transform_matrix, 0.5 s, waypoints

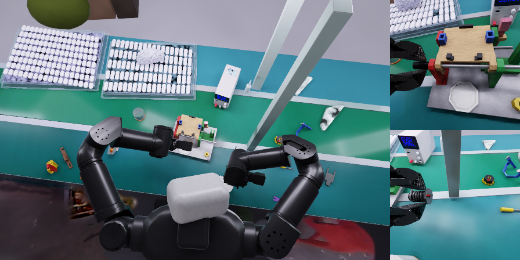R 365 -210 119, 57 -20 -80, -79 13 -59, 27. L 482 154 106, 51 -1 -86, -85 14 -50, 18. Camera 49 -5 1389, 34 2 -94, 5 -100 0
right matrix: -0.221 -0.794 0.567 0.365 -0.972 0.130 -0.196 -0.210 0.082 -0.594 -0.800 0.119; gripper: 0.027
left matrix: -0.128 -0.854 0.505 0.482 -0.990 0.143 -0.009 0.154 -0.064 -0.501 -0.863 0.106; gripper: 0.018

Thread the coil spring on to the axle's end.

right matrix: -0.190 -0.561 0.806 0.421 -0.982 0.111 -0.155 -0.144 -0.002 -0.821 -0.571 0.106; gripper: 0.000
left gripper: 0.000
